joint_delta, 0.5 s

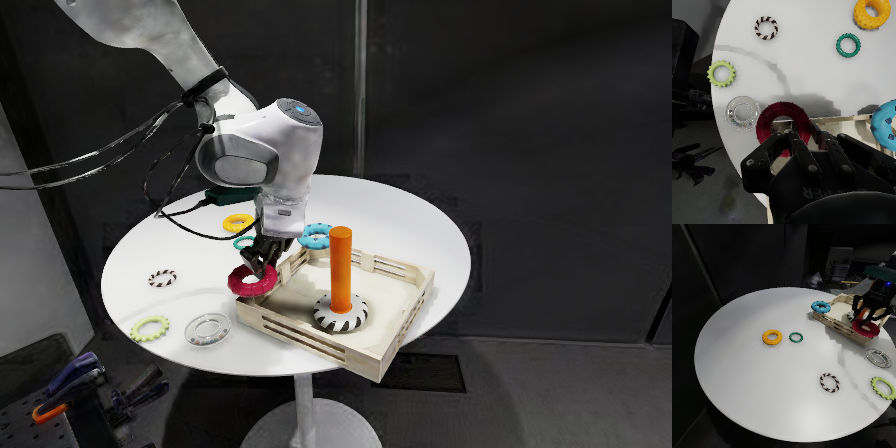R joints 8 23 -5 -127 39 143 51, 524 78 82, -5 34 -94, 98 18 2, 30. Camera 184 -484 528, 61 64 -48, 72 -69 -1

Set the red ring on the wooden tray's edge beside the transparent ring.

R493487490482486483488470
